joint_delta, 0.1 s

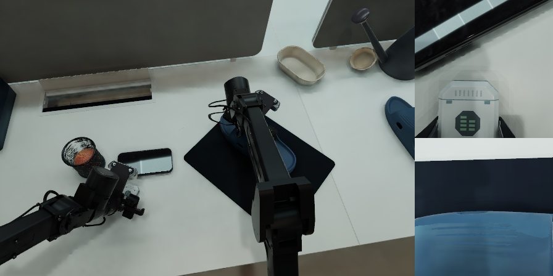R joints 3 136 121 -56 21 48, 540 -342 55, 29 -35 -89, -75 -66 2, 82. L joints -37 113 71 -19 -5 -7, 378 40 18, 41 -21 -89, -46 -89 0, 44. Camera 134 -162 759, 48 -5 -87, -10 -99 0

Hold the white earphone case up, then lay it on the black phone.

R500500499501500500460 L500500500500500500456
